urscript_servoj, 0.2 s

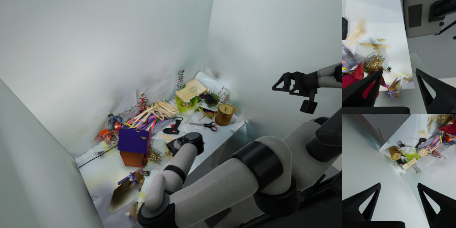R joints -139 130 -106 -141 -16 -44 -73, 200 -244 438, 57 2 -82, 46 82 34, 89. L joints -55 72 -81 -139 -17 51 -59, 299 186 165, 2 5 -100, -99 14 -1, 81. Camera 23 432 955, 50 -37 -78, -58 -82 1
servoj([-2.4282, 2.2753, -1.8512, -2.4586, -0.2874, -0.7602, -1.2711]) # right
rq_move(2) # right
servoj([-0.9556, 1.2604, -1.4082, -2.4273, -0.2898, 0.8983, -1.0370]) # left
rq_move(25) # left

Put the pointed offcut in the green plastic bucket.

servoj([-1.0171, 1.2039, -1.5204, -2.3713, -0.4114, 0.8050, -1.0257]) # left
rq_move(49) # left
